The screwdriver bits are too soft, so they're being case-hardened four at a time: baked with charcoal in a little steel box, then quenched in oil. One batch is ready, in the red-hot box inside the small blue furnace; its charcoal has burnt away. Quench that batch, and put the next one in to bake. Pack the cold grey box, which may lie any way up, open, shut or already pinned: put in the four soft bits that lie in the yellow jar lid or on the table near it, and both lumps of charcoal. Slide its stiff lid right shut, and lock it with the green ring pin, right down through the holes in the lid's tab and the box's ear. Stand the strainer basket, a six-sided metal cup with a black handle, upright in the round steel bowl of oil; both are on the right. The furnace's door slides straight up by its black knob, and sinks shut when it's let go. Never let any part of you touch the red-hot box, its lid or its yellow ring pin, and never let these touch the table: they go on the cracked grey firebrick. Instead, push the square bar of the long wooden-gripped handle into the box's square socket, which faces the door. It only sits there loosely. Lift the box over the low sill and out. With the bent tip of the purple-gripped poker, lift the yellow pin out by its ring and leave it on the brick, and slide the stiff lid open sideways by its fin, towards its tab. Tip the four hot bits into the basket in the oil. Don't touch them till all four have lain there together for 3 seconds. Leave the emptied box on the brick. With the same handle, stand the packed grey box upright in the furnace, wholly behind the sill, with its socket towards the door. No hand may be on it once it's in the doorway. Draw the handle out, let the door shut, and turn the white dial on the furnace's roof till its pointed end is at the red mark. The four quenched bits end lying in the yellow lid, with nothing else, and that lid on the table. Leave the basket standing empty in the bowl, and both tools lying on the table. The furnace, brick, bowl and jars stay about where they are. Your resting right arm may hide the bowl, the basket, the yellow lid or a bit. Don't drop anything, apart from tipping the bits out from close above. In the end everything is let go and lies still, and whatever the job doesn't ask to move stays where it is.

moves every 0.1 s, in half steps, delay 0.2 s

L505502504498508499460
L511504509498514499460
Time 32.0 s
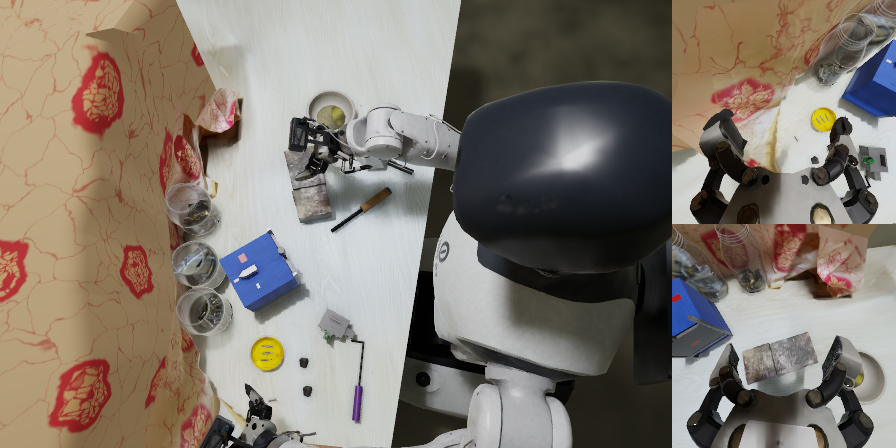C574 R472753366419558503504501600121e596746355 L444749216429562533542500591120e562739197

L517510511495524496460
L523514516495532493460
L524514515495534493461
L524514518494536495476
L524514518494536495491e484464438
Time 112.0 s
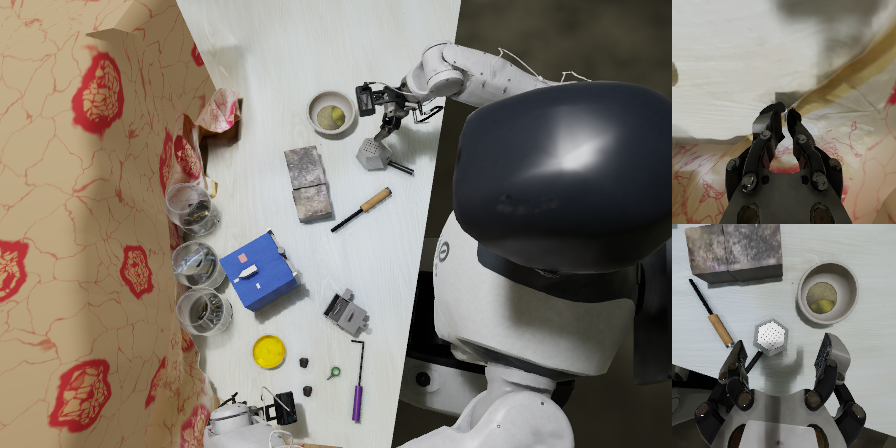C574 R520767394444582489484502599100e632721375 L447794213491600500522501402003e495669196

L536470556502488501497
L541482560503488500497
L539486559503486500497
L538490560503486500497e505506488
L541492560503486500497e502510491
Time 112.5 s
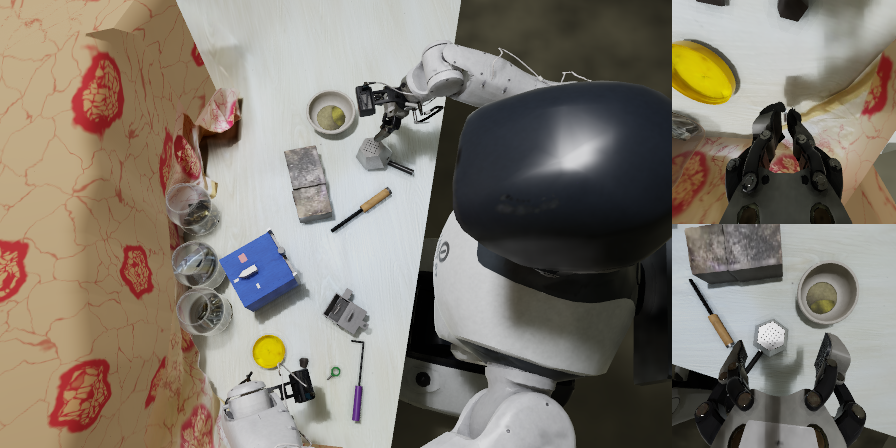C574 R520767394444582489484502599100e632721375 L457786225492600499533502406003e497661193

L545494561503484500497
L545494561503486500497
L543494561504486498497
L543494561503486500497
L541494560503486500497e488498529
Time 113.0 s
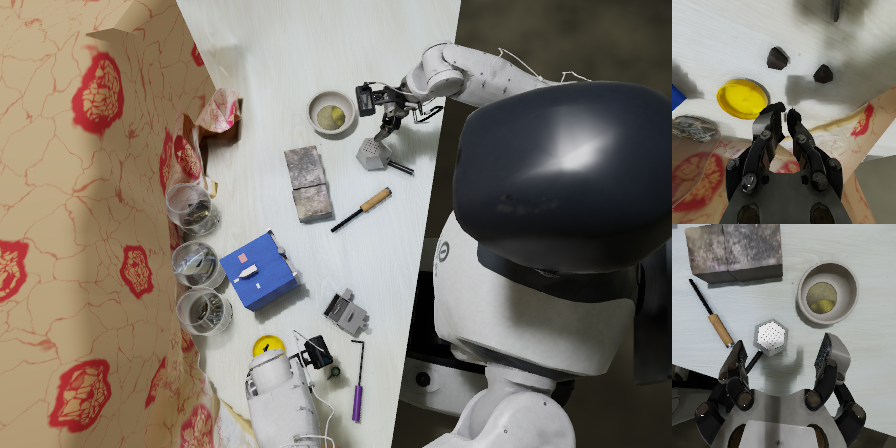C574 R520767394444582489484502599100e632721375 L467785238493600499545502411003e497663193

L545494561501486498497e486496535
L539492556500486500497
L541494560503486500497
L542496559503486500497
L542494559500486500497
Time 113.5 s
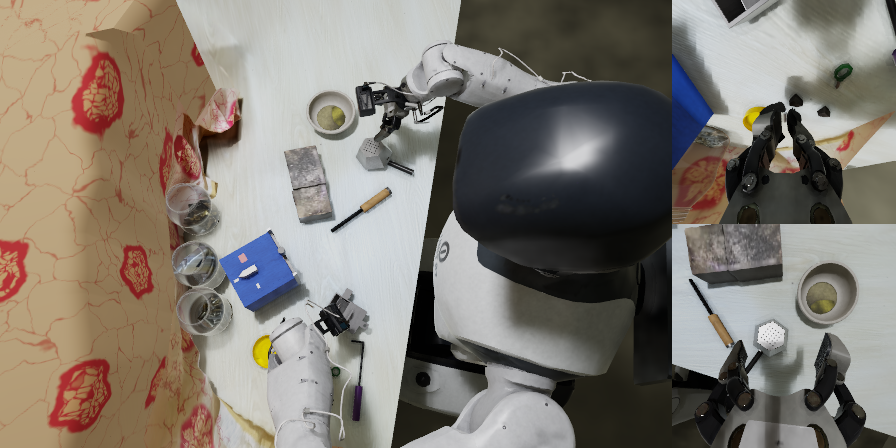C574 R520767394444582489484502599100e632721375 L479784254495600499560503420003e494665200

L542494559500486500497
L543494561503486500497
L542494559503486500497
L539494556503488500497
L534496549501488498497e495522527
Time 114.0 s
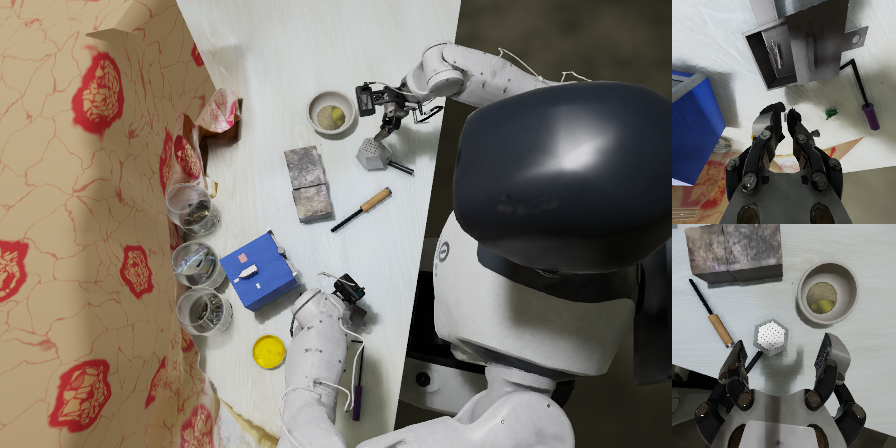C574 R520767394444582489484502599100e632721375 L490783267496600499570502429003e492667208

L523496532500492500497e498520514
L514510524502494501497
L510518519
L510520516500496500497
L501512511
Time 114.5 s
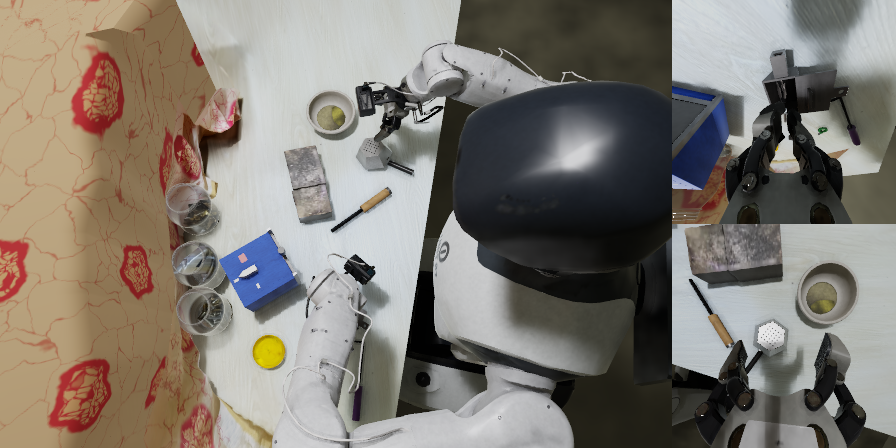C574 R520767394444582489484502599100e632721375 L497784275497600499575502434003e491672214

L496510505
L493512502
L496514502
L494514501
L494514501
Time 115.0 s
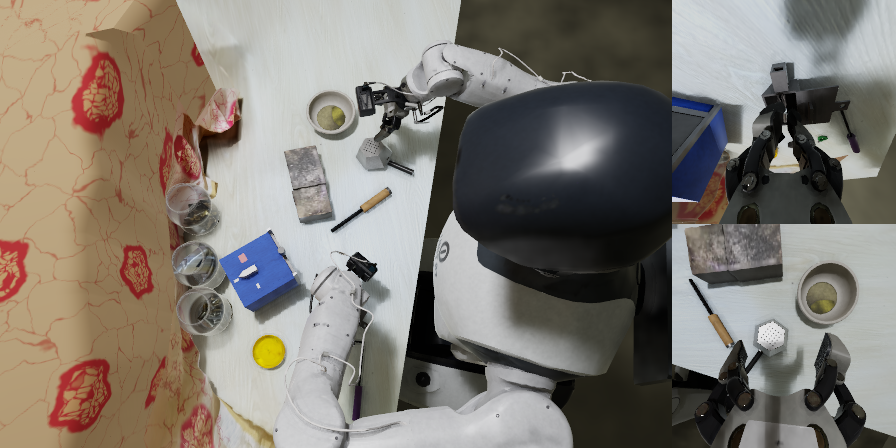C574 R520767394444582489484502599100e632721375 L499788277497600499576502435003e491675217

L493514499
L496510499
L494504501
L494500501
L494500501
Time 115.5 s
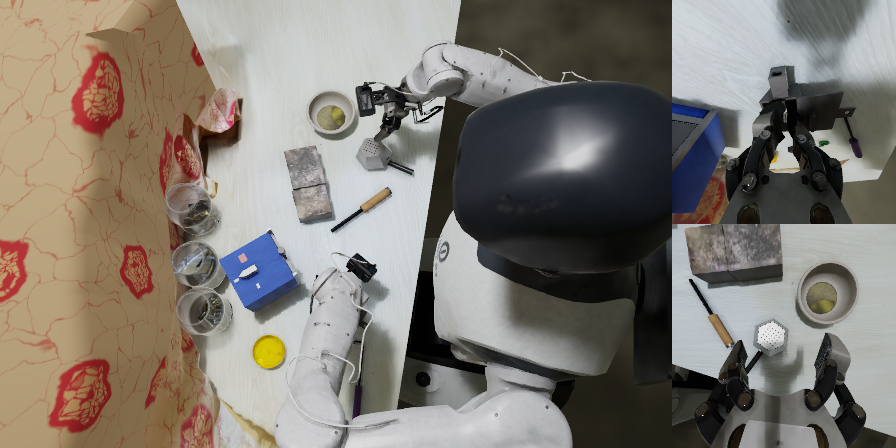C574 R520767394444582489484502599100e632721375 L499790277497600499576502435003e491677218

L494500501
L494500501
L494500501
hold
hold
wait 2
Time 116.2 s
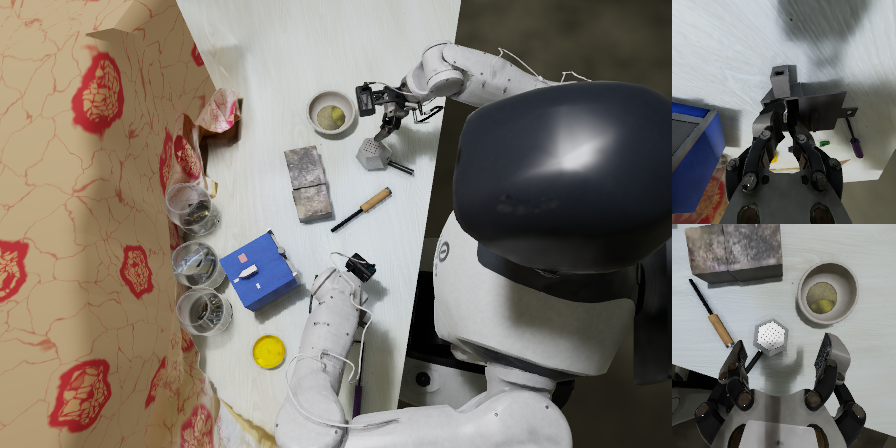C574 R520767394444582489484502599100e632721375 L498791277497600499576502436003e491677218

L500498500500500500514
L500498500500500500508
hold
hold
hold
hold
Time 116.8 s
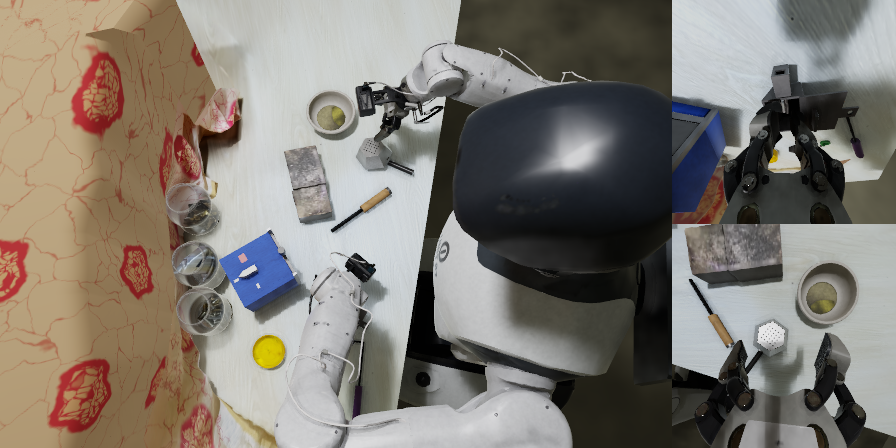C574 R520767394444582489484502599100e632721375 L498790277496600499576502436011e491676217

L498476499
L497450497
L489450491502498501531
L484464482502496501531
L475478461500494500519
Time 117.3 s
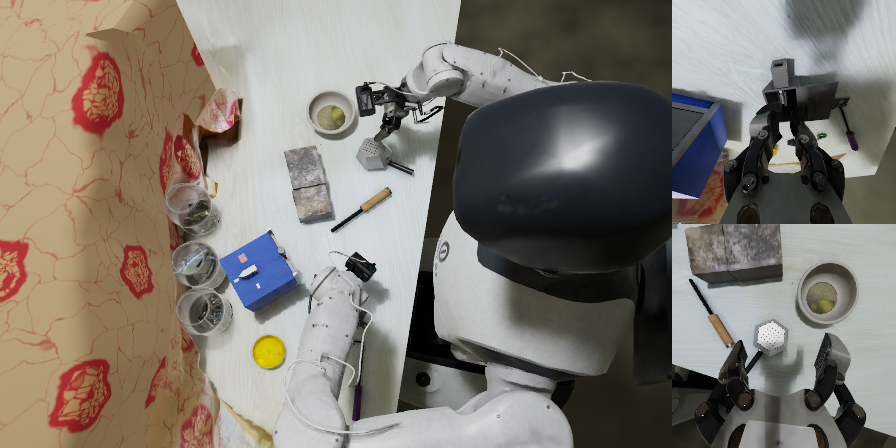C574 R520767394444582489484502599100e632721375 L498785276497600499577502436017e491673215

L468484448
L465490439499494502500e514496433
L463494438500492500500e517502433
L466498438501490498500
L478500458500494500500
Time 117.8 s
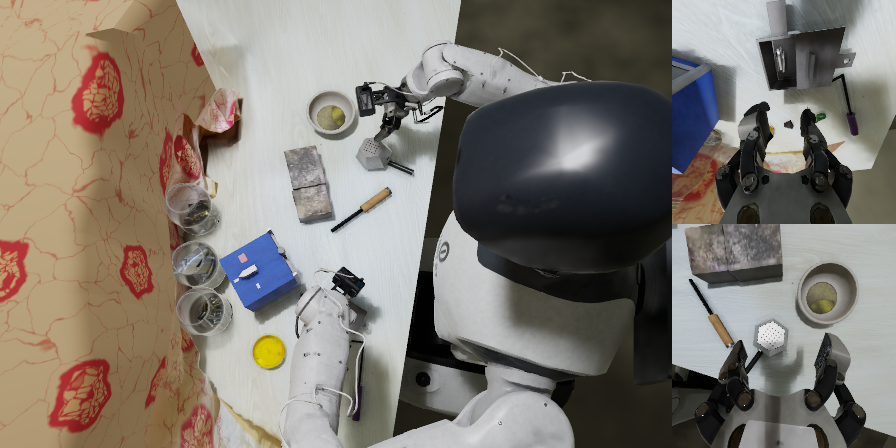C574 R520767394444582489484502599100e632721375 L489779263496600499580503440041e493668202

L476498460500496500500
L473498454500494500500
L470500452499492502500
L477500462
L482500472
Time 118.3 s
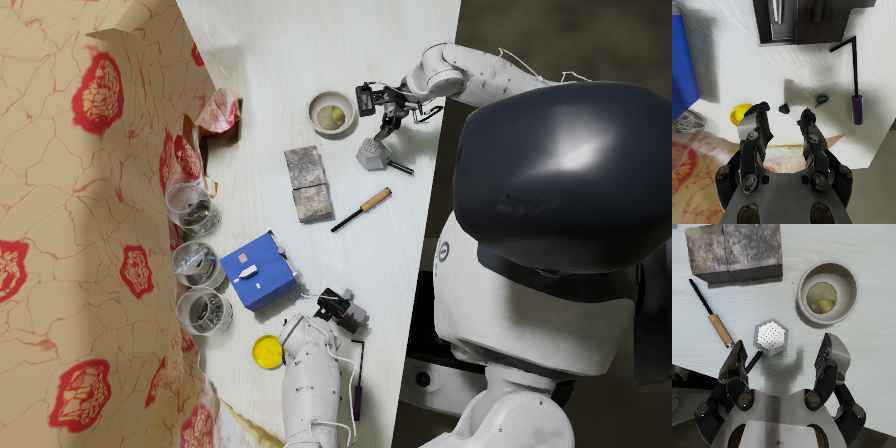C574 R520767394444582489484502599100e632721375 L484779253496600499583503444041e497668192

L485504477500496500500e509510479
L487506481e510512482
L490508484
L492506488
L493506486500498500500
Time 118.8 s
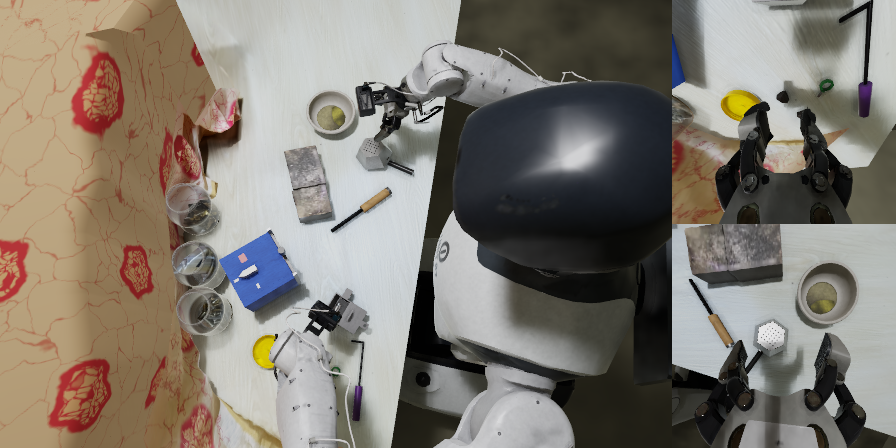C574 R520767394444582489484502599100e632721375 L479780246496600499584503446041e499668187

L493506486
L494506485498498499500
L495506488
L498504493
L500502497
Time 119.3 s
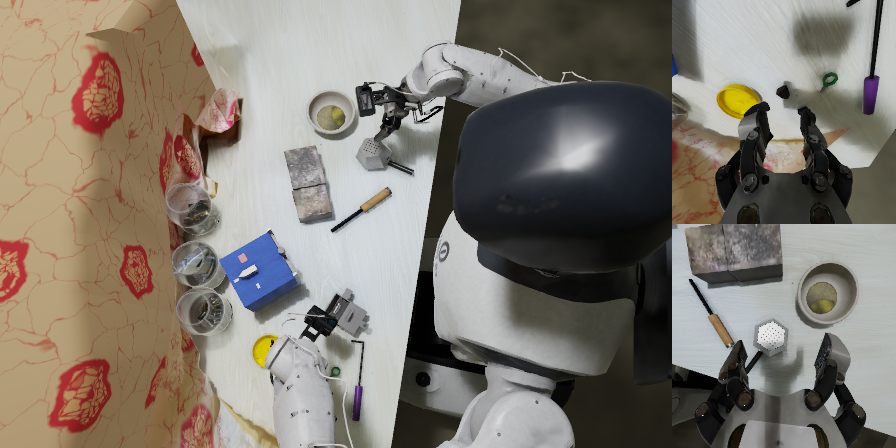C574 R520767394444582489484502599100e632721375 L477781243496600499585503447041e500669186

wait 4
L500522503
L501540506
L502532504
L502526501
L499526504
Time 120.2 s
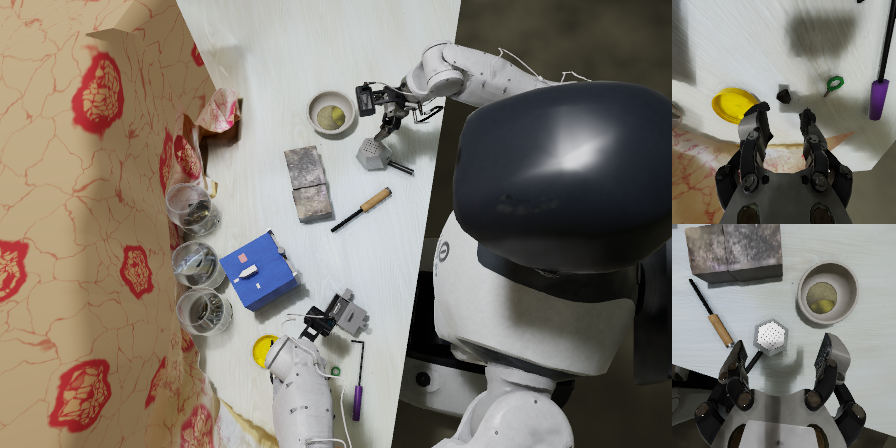C574 R520767394444582489484502599100e632721375 L478786244497600499585502447041e499672188

L502528504
L502520501
L500516500
L500514500
L500516500
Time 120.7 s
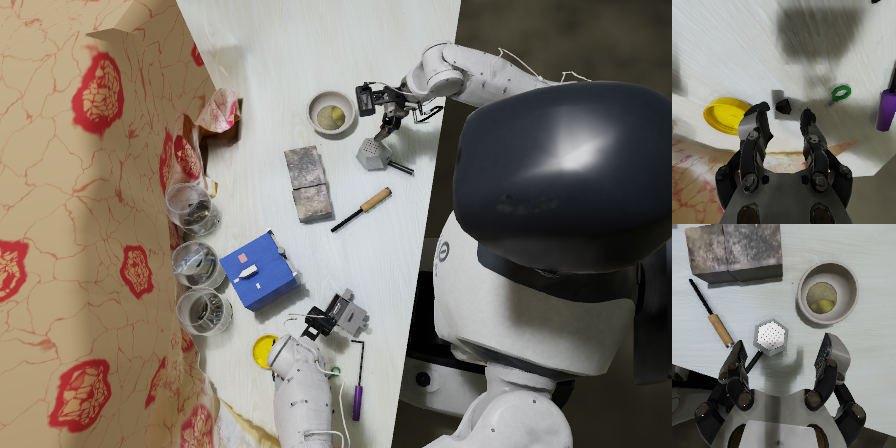C574 R520767394444582489484502599100e632721375 L477791244497600499585502447041e498675190

L500516500
L500516500
L500512500
L500506500500498500460e504510495
L499500502500498500460e502508494
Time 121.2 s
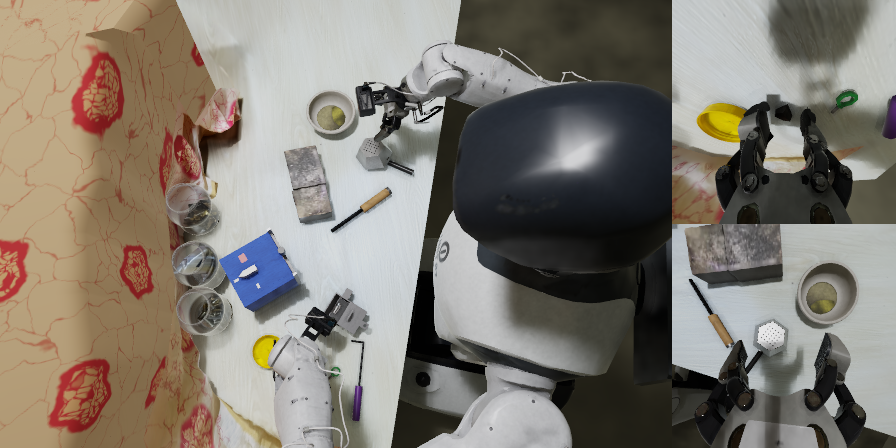C574 R520767394444582489484502599100e632721375 L478795244497600499585502447041e498677191

L500500503500500500473
L499500502500500500479
L499500502500500500479
L499498502502500501479
hold
hold
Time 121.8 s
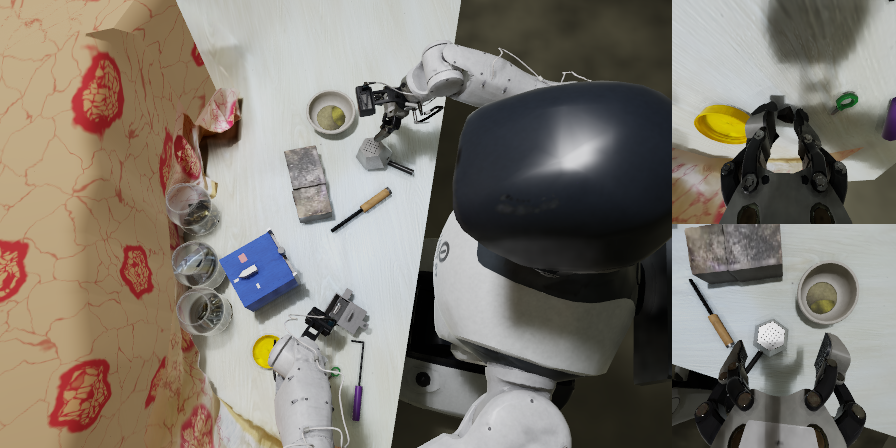C574 R520767394444582489484502599100e632721375 L478795244497600499585502447022e498678190

hold
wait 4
L500478500
L500456500
L511444525
L526442550
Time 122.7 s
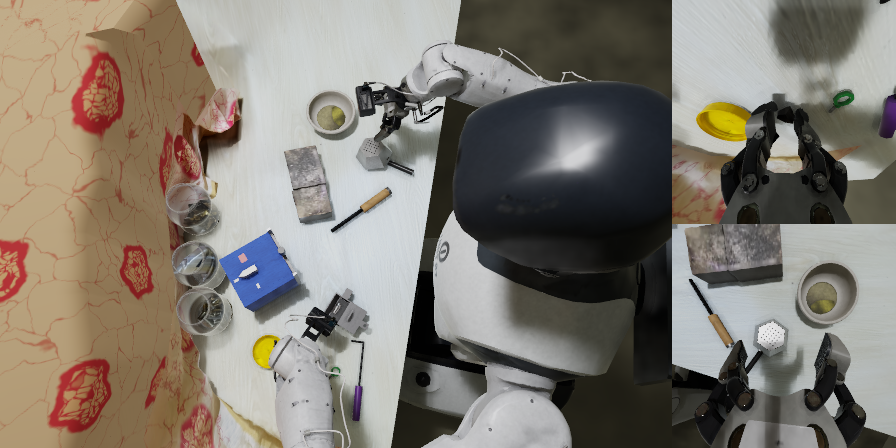C574 R520767394444582489484502599100e632721375 L478792244497600499585502448022e498677190

L536462563
L534482565
L538492560e487520534
L540492562e487524534
L543494564
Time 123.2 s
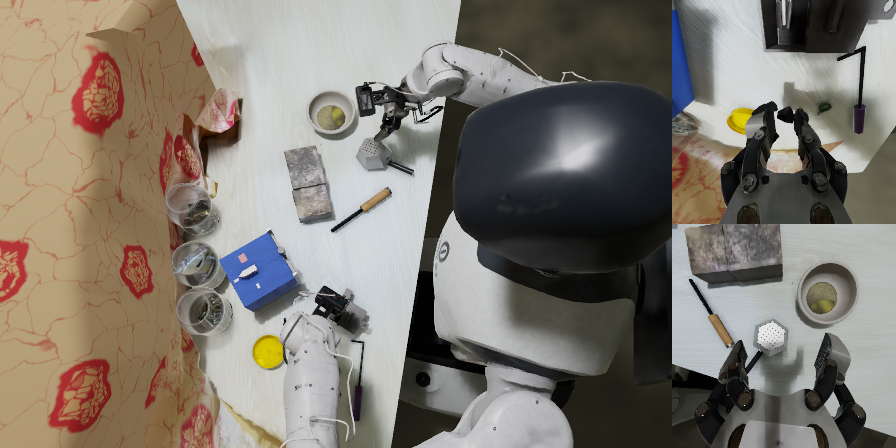C574 R520767394444582489484502599100e632721375 L485783256496600499585503448022e496673194

L540492562
L536498554
L530504546
L523508535
L512516517
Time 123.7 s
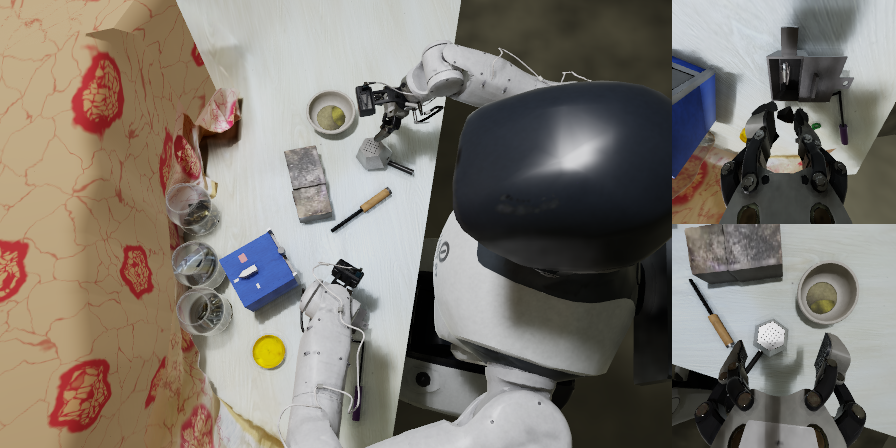C574 R520767394444582489484502599100e632721375 L495782272496600499585503447022e493678204

L505524507e502526507
L502524501e503526503
L503520500
L502516501
L500514497
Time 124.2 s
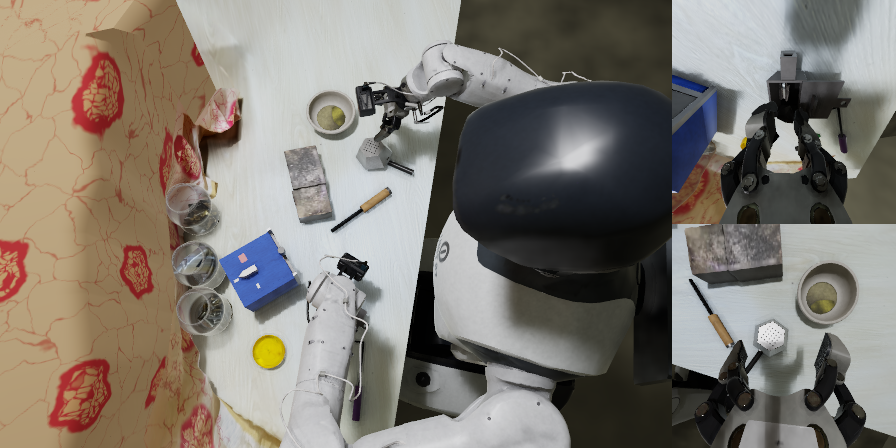C574 R520767394444582489484502599100e632721375 L496786275496600499585503447022e493682208

L498514493
L496514489
L498512490
L498506493
L500504497
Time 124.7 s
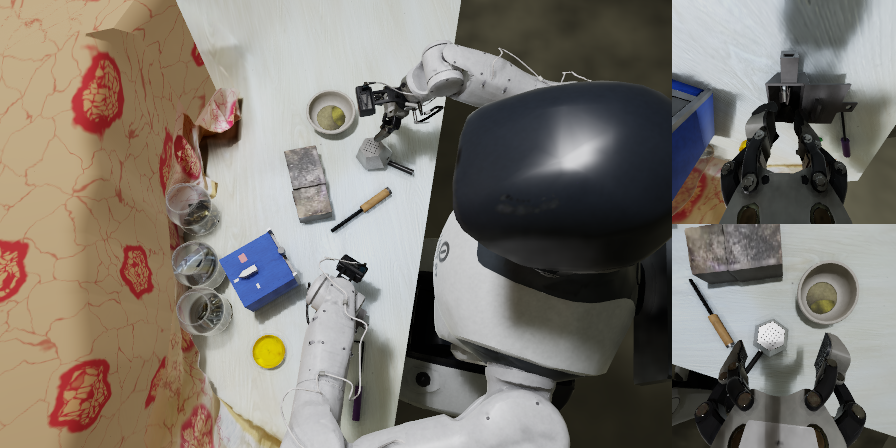C574 R520767394444582489484502599100e632721375 L496788274496600500585503447022e493684208

hold
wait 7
L500500500498500499514
L500500500498500499508
L498498499500500500505
L500498500
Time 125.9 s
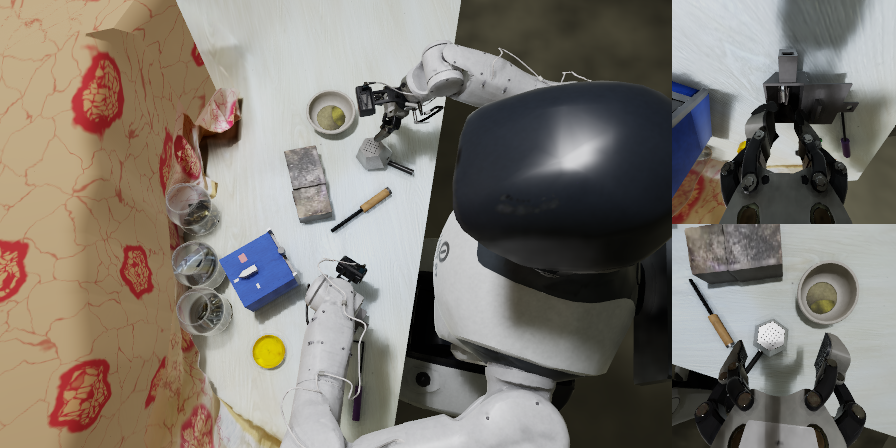C574 R520767394444582489484502599100e632721375 L496789274497600499585502447030e493684208

hold
hold
L500476500
L498454499
L486460473502500501512
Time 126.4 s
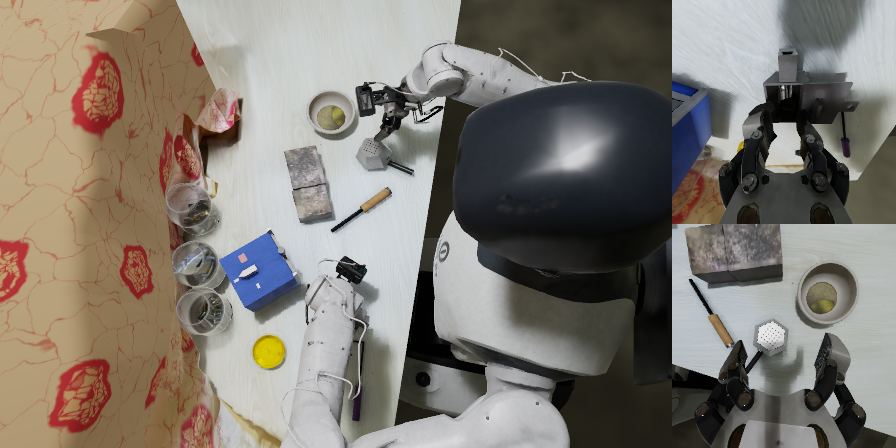C574 R520767394444582489484502599100e632721375 L496788273497600498585501448029e493683206

L477476447502500501512
L477488437500500500508
L479494438e521496440
L478498432e527500436
L479500431
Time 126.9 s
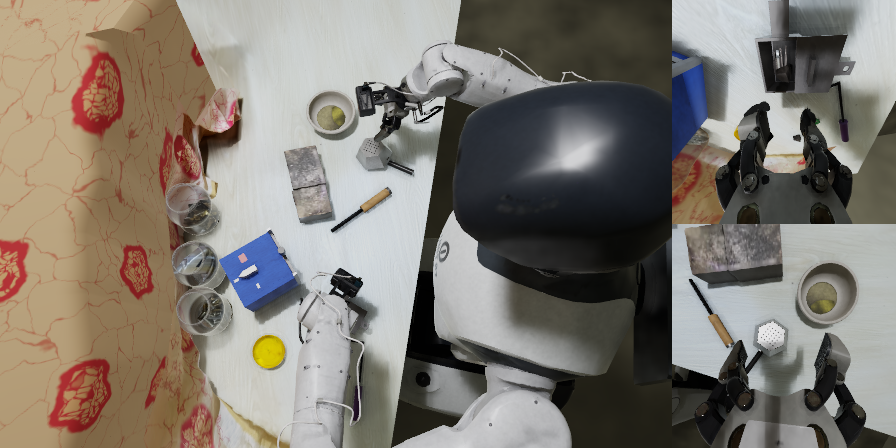C574 R520767394444582489484502599100e632721375 L491781262496600499584503446041e496677195

L489500460
L488500459
L482500443
L475500427
L486500457
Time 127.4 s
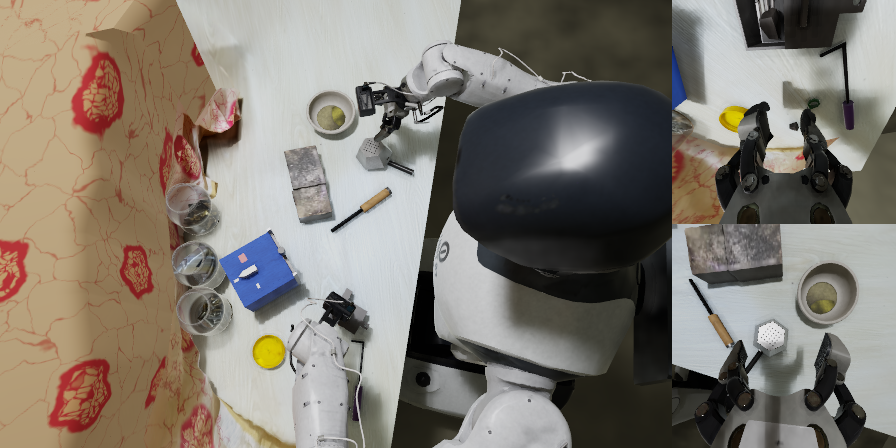C574 R520767394444582489484502599100e632721375 L487781248497600499584502447041e502676184

L486500460
L484500453
L483500449
L485500459
L489500470
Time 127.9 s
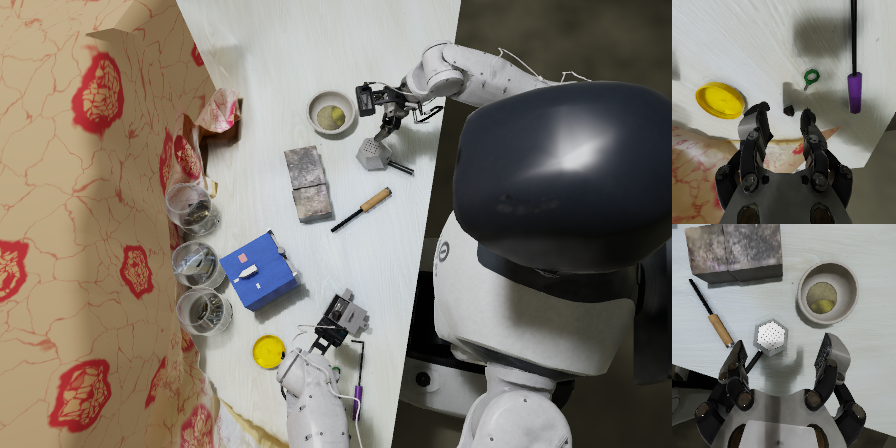C574 R520767394444582489484502599100e632721375 L483781236497600499585502447041e507674175

L491500477
L491500480
L491500480
L494500482
L493500484
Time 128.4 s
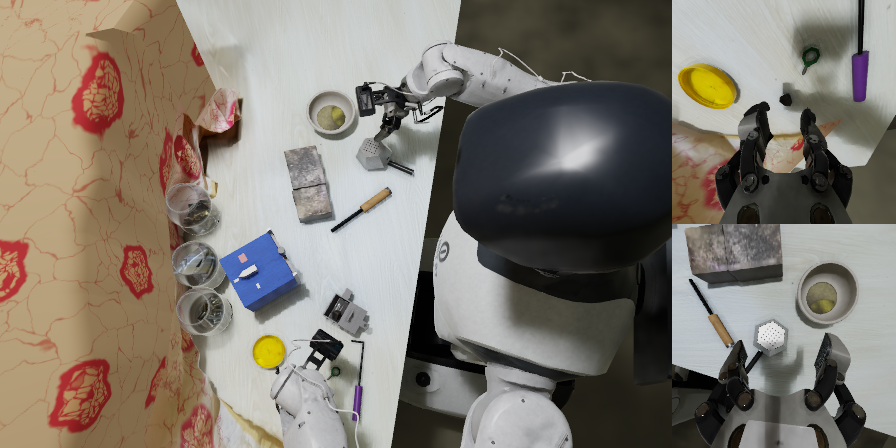C574 R520767394444582489484502599100e632721375 L481781230497600499585502447041e510674172

L493500484
L493500484
L497500487e497484503
L498500493e495486506
L497498497
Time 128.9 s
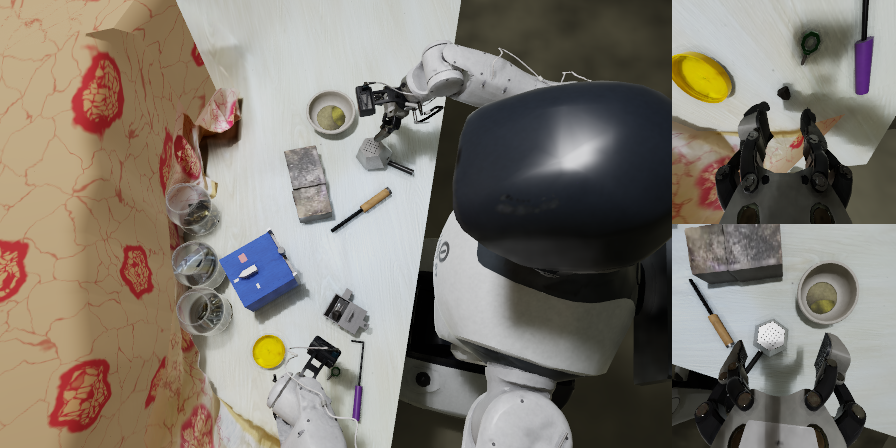C574 R520767394444582489484502599100e632721375 L480781227497600500585502447041e512673170

hold
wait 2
L499522502
L502540504
L507532501
L506526499
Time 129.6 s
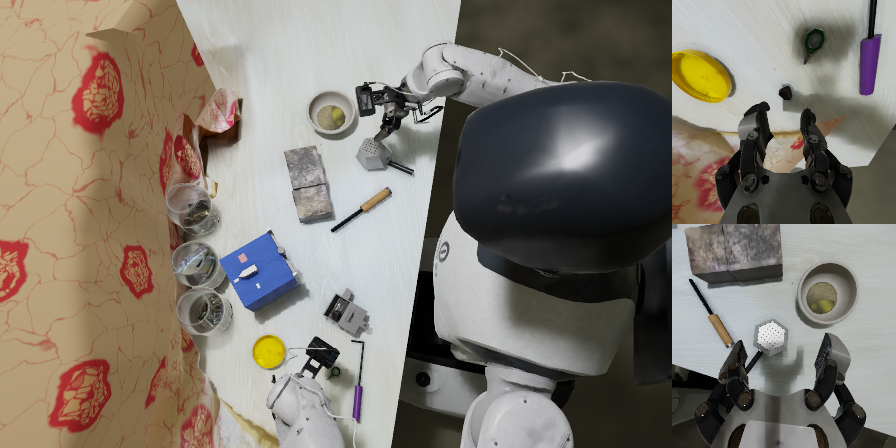C574 R520767394444582489484502599100e632721375 L479784227496600500585503447041e511672172

L502528501
L503530500
L504522498
L504516498
L503516500e490500512
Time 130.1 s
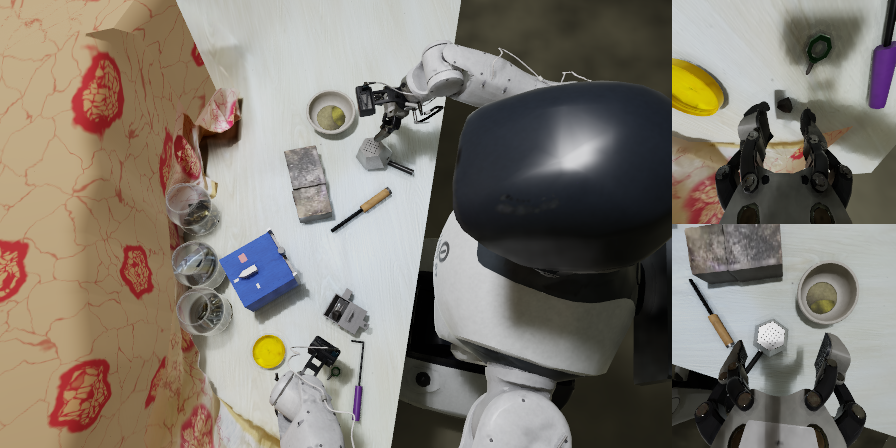C574 R520767394444582489484502599100e632721375 L480790227497600499585503447041e508675174

L501516498e488500514
L498514499
L498514499
L501512498
L503508497498500499460
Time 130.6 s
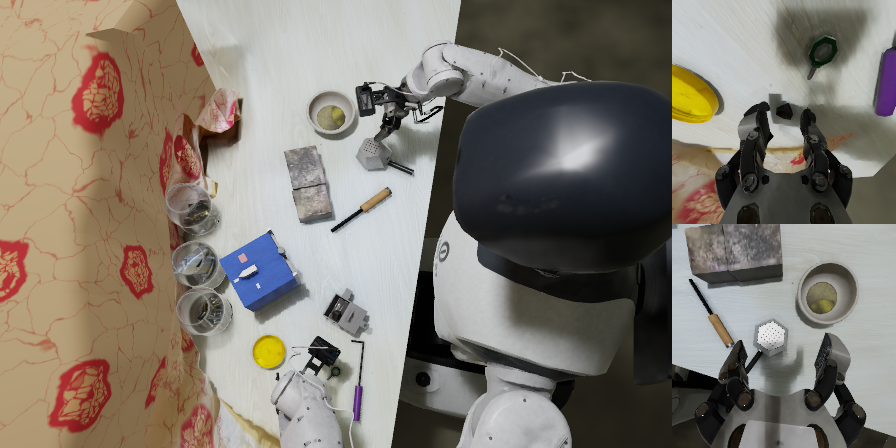C574 R520767394444582489484502599100e632721375 L480794228497600499585503447041e506676177

L501504498500500500460
L503502500500500500473
L503502500500500500478
L503502500500500500478
L503502500500500500478
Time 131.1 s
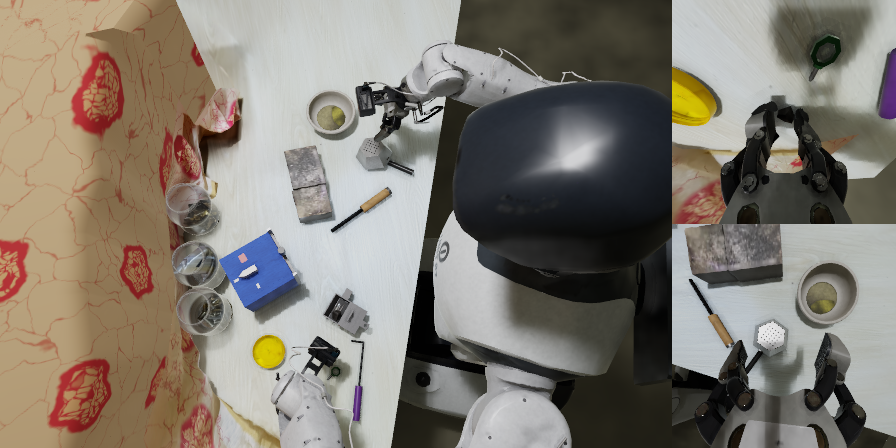C574 R520767394444582489484502599100e632721375 L479795227496600499585503447022e506676177

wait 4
L503474500
L503448500
L504446529
L511458556
L517466564
L517476564
L519486568
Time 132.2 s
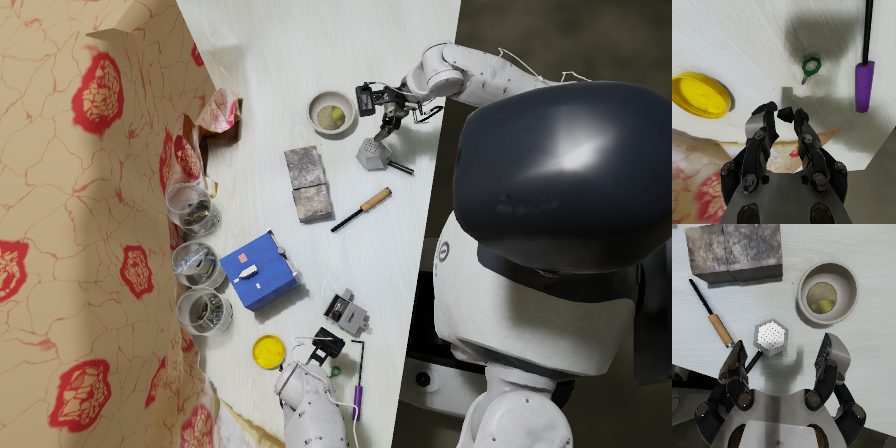C574 R520767394444582489484502599100e632721375 L484785235497600499585502448022e505673178

L521492572
L516496550
L517494548e485518527
L521494559e482522534
L527492574
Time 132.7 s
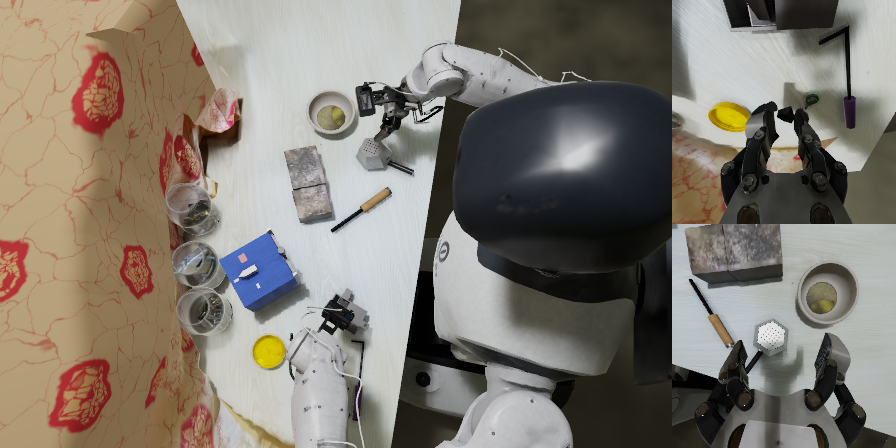C574 R520767394444582489484502599100e632721375 L488783249496600498585502448022e500674187

L516494550
L514494548
L518494559
L524492572
L513496547e492520535
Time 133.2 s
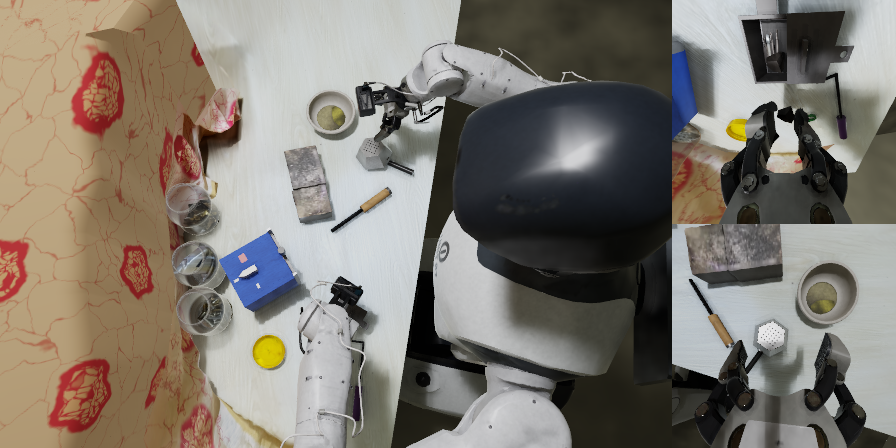C574 R520767394444582489484502599100e632721375 L494782264497600499585502447022e496678196

L511500546e493524533
L515502551
L516500552
L507500532
L503512515
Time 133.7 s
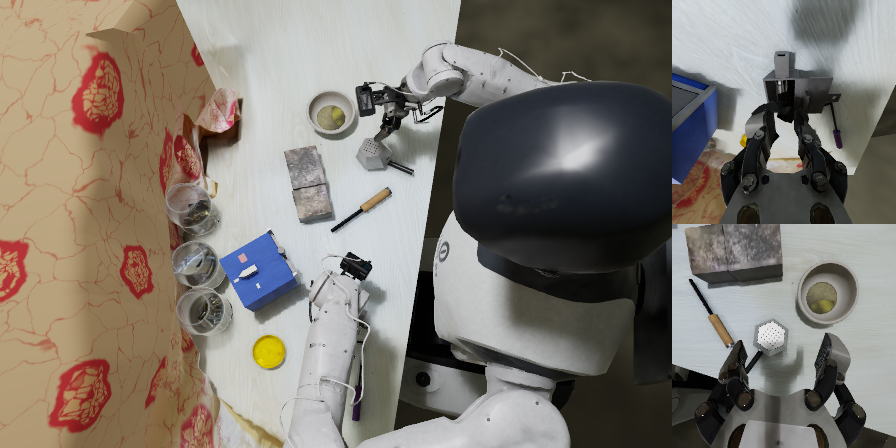C574 R520767394444582489484502599100e632721375 L499782277497600499585502447022e493682207

L499522507
L499524504
L499518502
L499514502
L501512506
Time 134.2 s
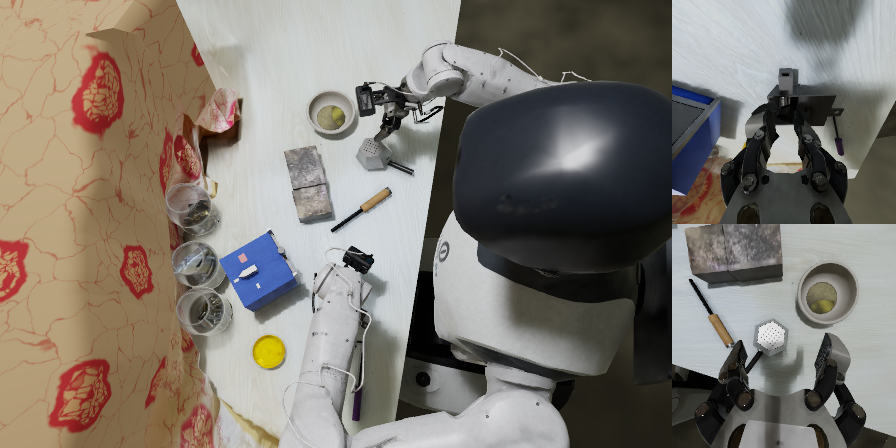C574 R520767394444582489484502599100e632721375 L500786279497600499585502447022e493686211

L502512507
L504512508e503518505
L502510507e503516505
L501504506
L496500505
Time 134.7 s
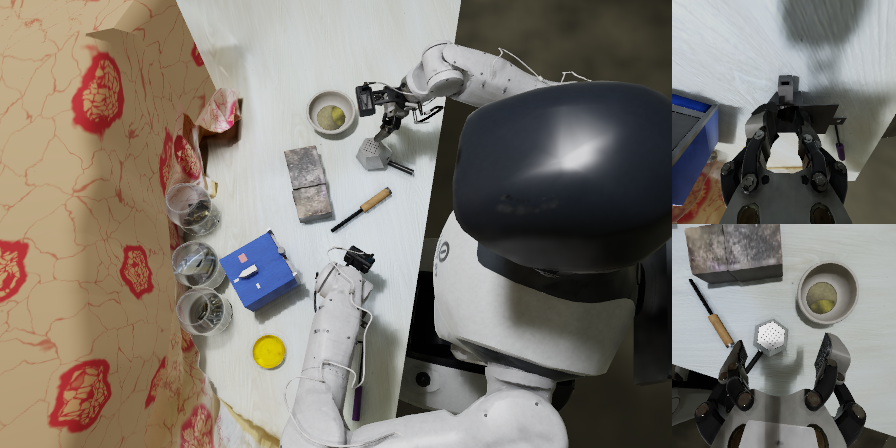C574 R520767394444582489484502599100e632721375 L501789280497600499585502447022e493688212

L496498502
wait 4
L497500500500500500514
L499500502500500500508
L499500502500500500505
hold
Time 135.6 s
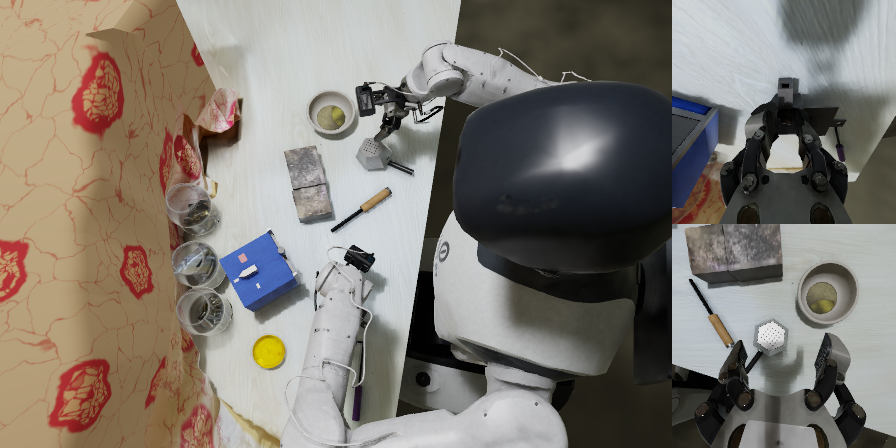C574 R520767394444582489484502599100e632721375 L500789280497600499585502447030e493689212

hold
hold
L500484500
L500470500
L507464498500500500540
L515464494500498500540
